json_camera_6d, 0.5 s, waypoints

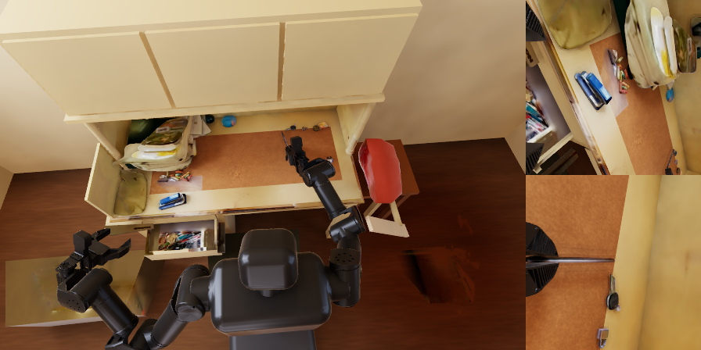R 138 -137 1507, -22 -43 88, 96 -27 10, 6. L -546 230 1125, 35 -39 85, 91 35 -21, 94. Camera 1306, -2 -46 -89
{"right": {"position": [0.138, -0.137, 1.507], "rotation": [-0.195, -0.861, -0.469, 0.957, -0.273, 0.103], "gripper": 0.006}, "left": {"position": [-0.546, 0.230, 1.125], "rotation": [0.212, -0.853, -0.477, 0.913, 0.347, -0.215], "gripper": 0.094}}

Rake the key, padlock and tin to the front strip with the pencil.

{"right": {"position": [0.208, -0.204, 1.538], "rotation": [-0.104, -0.872, -0.478, 0.988, -0.144, 0.047], "gripper": 0.000}, "left": {"position": [-0.546, 0.230, 1.125], "rotation": [0.212, -0.853, -0.477, 0.913, 0.347, -0.215], "gripper": 0.094}}
